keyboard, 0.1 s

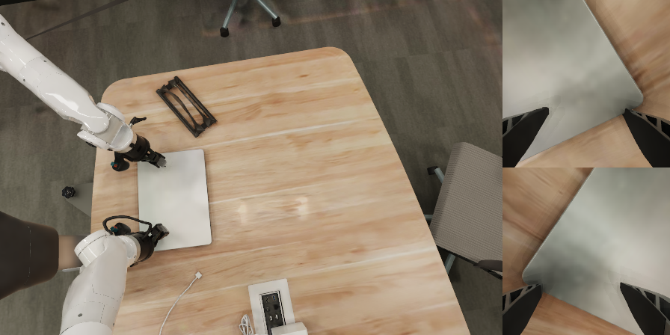R -280 941 -9, 17 98 12, 72 -20 66, 82. L -312 941 261, 19 98 -7, -87 20 46, 80. Camera 971, 1 97 24, 100 -1 0

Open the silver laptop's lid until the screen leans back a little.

R> d1 r8 x1 L> d1 r8 x1
